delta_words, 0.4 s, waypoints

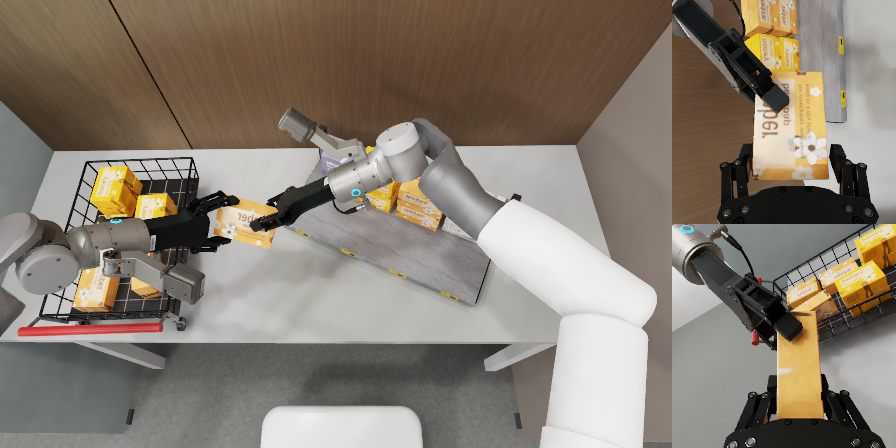R -147 608 324, -90 38 -20, 2 51 86, 34. L -200 605 318, 67 57 47, -32 80 -50, 71. Camera 879, -3 89 45, 100 3 0

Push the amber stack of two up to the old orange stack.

R right 67 down 36 away 9 tipaway 6 cw 4 tipright 6 close 34 L left 45 up 11 near 12 tipnear 4 ccw 10 tipright 6 open 1
